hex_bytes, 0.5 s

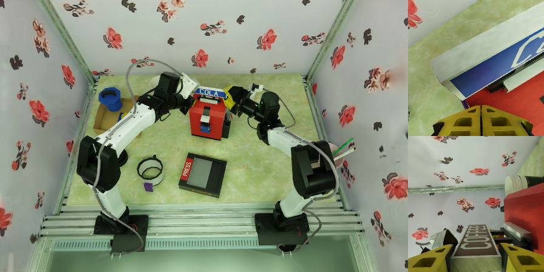R 78 721 590, -79 2 61, -1 100 -3, 36. L -53 764 596, 50 65 58, 74 2 -67, 0. Camera 985, -1 87 49, 100 1 0

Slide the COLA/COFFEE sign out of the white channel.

8F082C5F47F57FE814B6B7FF7FF8038088007F8FFF
